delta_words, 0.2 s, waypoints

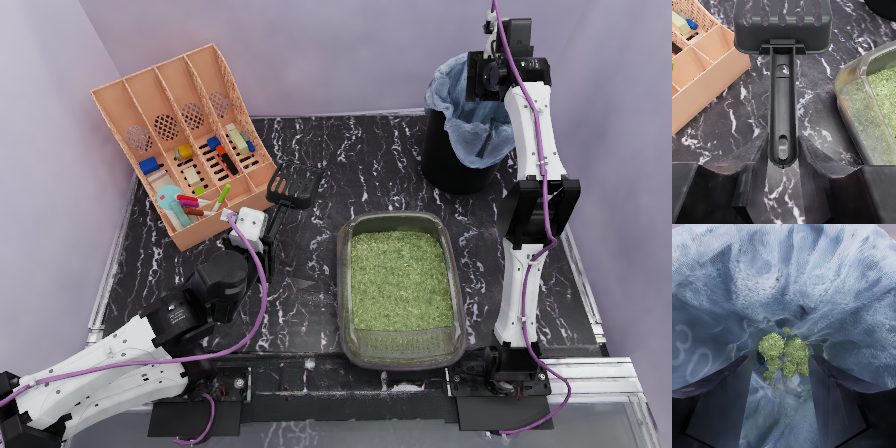R 315 708 771, 1 66 75, 100 0 -1, 50. L -149 732 398, 29 27 92, 95 2 -30, 21. Camera 952, -2 86 51, 100 2 0

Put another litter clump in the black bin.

R up 1 tipaway 0 L right 0 tipaway 0 close 21
